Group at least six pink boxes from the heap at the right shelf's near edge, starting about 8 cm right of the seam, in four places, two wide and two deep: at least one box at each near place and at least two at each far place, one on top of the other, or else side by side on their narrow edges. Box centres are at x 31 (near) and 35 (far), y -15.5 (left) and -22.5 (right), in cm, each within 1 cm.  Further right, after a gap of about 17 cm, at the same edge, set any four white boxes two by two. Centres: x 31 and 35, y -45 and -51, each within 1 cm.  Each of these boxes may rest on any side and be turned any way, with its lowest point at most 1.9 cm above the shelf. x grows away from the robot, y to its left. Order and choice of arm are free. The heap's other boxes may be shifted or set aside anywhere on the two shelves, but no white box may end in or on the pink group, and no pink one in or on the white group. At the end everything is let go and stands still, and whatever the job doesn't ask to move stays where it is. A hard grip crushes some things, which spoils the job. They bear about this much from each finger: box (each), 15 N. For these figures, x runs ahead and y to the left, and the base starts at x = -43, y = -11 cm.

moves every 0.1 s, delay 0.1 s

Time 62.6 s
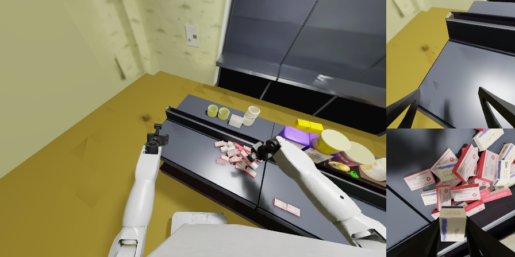C555 R600692330494599513451486586036e633629220 L443682366495561579599514496089e449652214 E500553

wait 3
R504500496
R509501492500502499500
R518502484499505498500
R525503477498506498500
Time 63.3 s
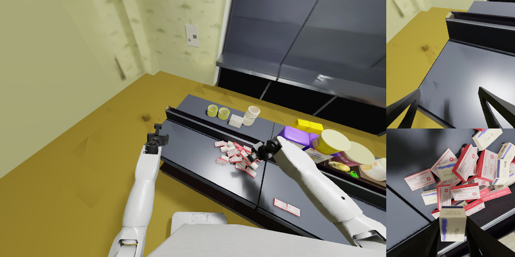C555 R601692329494599513453486587036e634628218 L443682366495561579599514496089e449652214 E500553

R529503473498506498500
R530503473499507498500
R529503472499507498500
R528504471498506498500e521480478
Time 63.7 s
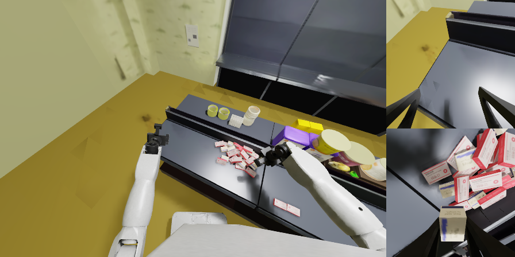C555 R611692321497599512462487592036e639624210 L443682366495561579599514496089e449652214 E500553

R528504472498506498500e521479479
R531503473498507497500
R531503473499507497500
R527505472498506498500
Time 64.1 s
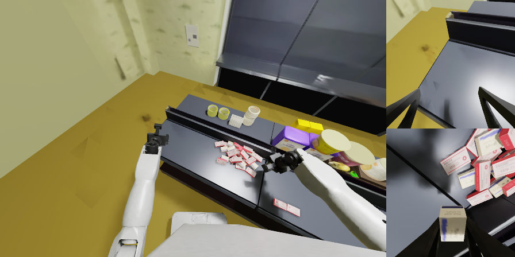C555 R622693311500599511471489595036e645618201 L443682366495561579599514496089e449652214 E500553

R527506470497506498500
R527505472498507498500
R528504472499507498500e514478480
R527505471498506498500e514477481
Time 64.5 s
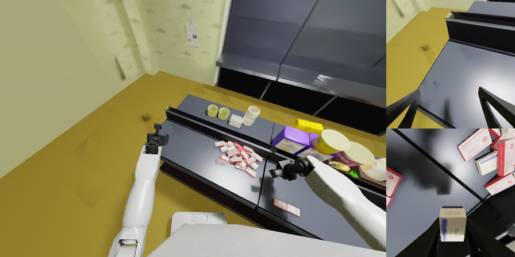C555 R632694301503600510481491598036e649612193 L443682366495561579599514496089e449652214 E500553

R529505470497506497500
R529504473498507498500
R527506472498507498500
R527508469498507498500
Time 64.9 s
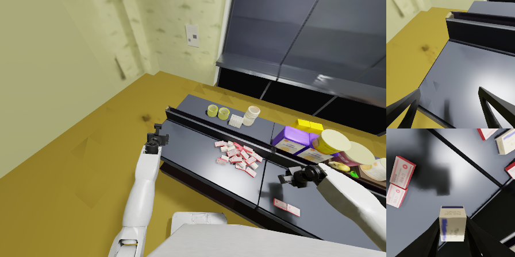C555 R642695292506600507490493599036e652605186 L443682366495561579599514496089e449652214 E500553

R527508470498507499500
R528507470498507499500e504485482
R527507471498507498500e503487483
R526507469497506498500
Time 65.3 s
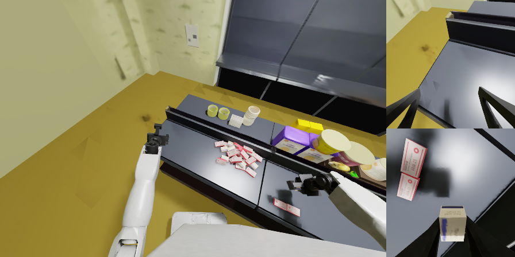C555 R652697281508600506500494600036e653601178 L443682366495561579599514496089e449652214 E500553

R527506472498507498500
R528506473498507498500
R526508470498507499500
R525508470498507499500e487506478
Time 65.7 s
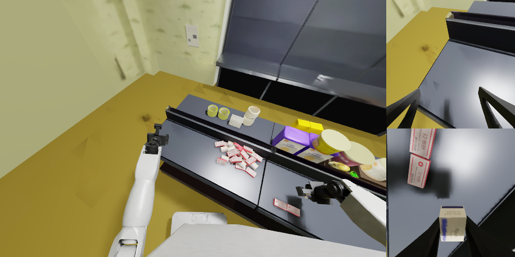C555 R663698272511599503510496599036e652598172 L443682366495561579599514496089e449652214 E500553

R526507471498507498500e484510478
R524508470498508499500
R524508471498508499500
R527507471498507499500
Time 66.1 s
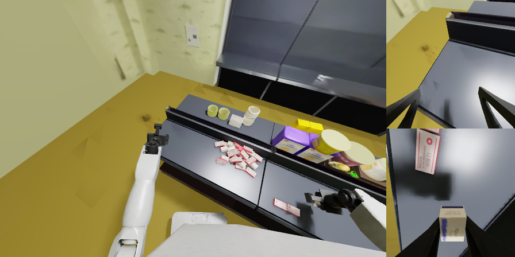C555 R673700262513599500520497598036e647601165 L443682366495561579599514496089e449652214 E500553

R527506473498507499500e482513484
R526505474499507499500e478518485
R523509471499508499500
R522509472498507499500
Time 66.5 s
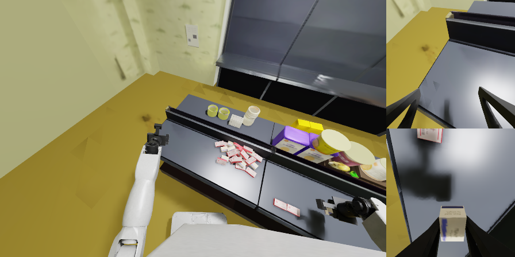C555 R684701252515599497529498596036e642604160 L443682366495561579599514496089e449652214 E500553

R526507473498507499500e485512492
R529503476499507498500e482516493
R525507476500506499500
R520511473499504501500
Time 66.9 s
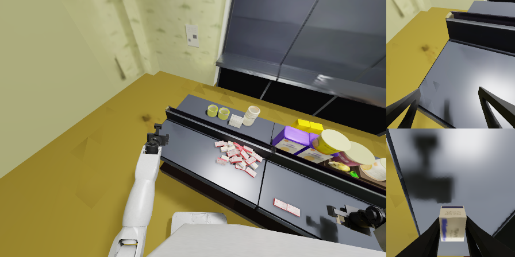C555 R695703243517598494538499592036e637608158 L443682366495561579599514496089e449652214 E500553

R526508472499503500500e490509497
R529505474499503499500e488512498
R524508477500503499500
R519511479500502500500
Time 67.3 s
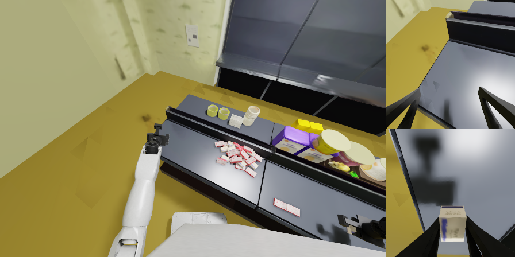C555 R704706232517598493542500591036e634610157 L443682366495561579599514496089e449652214 E500553

R515505486
R512507490e491513506
R510510495e489517509
R504512498
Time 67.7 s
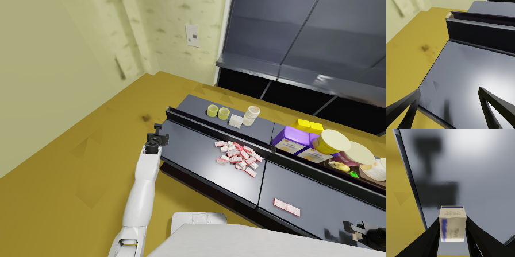C555 R710709226518598492543500590036e633612157 L443682366495561579599514496089e449652214 E500553

R499512498
R501509499
R502509499e494510507
R501508501e493511507
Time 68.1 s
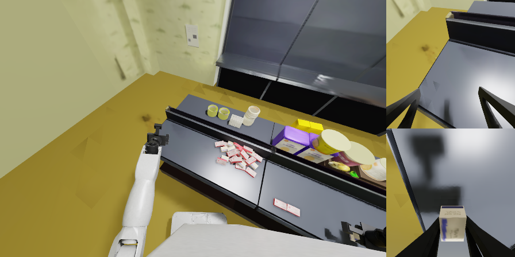C555 R711713225517598492543500590036e630616160 L443682366495561579599514496089e449652214 E500553

R499508501
R500507500
R501507499
R501505500
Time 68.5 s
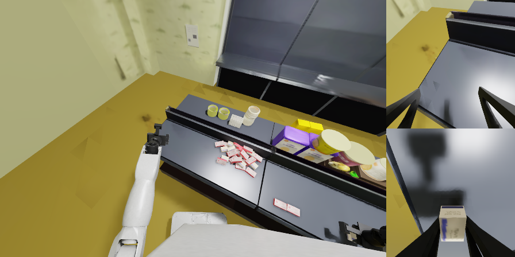C555 R710717225517598492544500590036e629619162 L443682366495561579599514496089e449652214 E500553

R501502501
hold
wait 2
R502502500499500499500
R501505500
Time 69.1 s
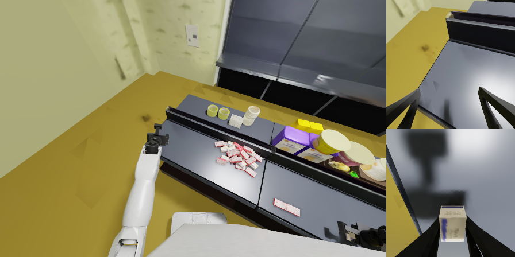C555 R710718225517598492544500590036e629619162 L443682366495561579599514496089e449652214 E500553

R500508501
R501509501
R501508500
R500507501
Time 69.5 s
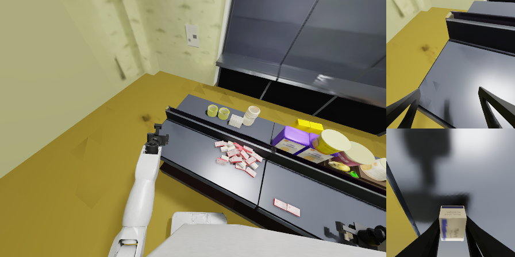C555 R711720225517598491544500590036e628620164 L443682366495561579599514496089e449652214 E500553

R499505501500500500510
R498504501500500500510
R499502500500500501507
hold
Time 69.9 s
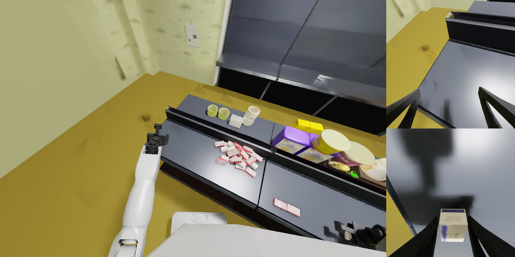C555 R711722225517598491543501590045e629621165 L443682366495561579599514496089e449652214 E500553

hold
hold
R500498500
R500496498
R500493497
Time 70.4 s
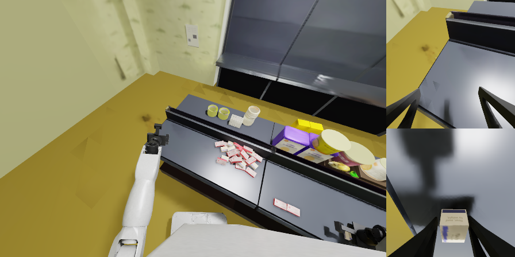C555 R711722225517598491544500590046e629621165 L443682366495561579599514496089e449652214 E500553

R500491497500501500500
R499489496
R499486498
R499481498
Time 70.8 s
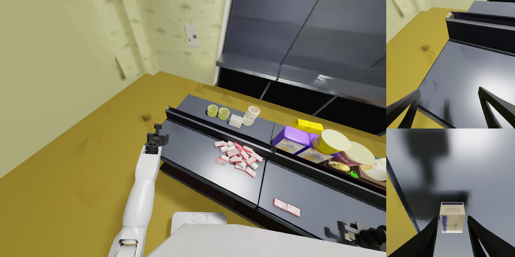C555 R711718225517598492544500590046e629620163 L443682366495561579599514496089e449652214 E500553

R499478498e495498491
R499482497e494501493
R497490497
R496498497
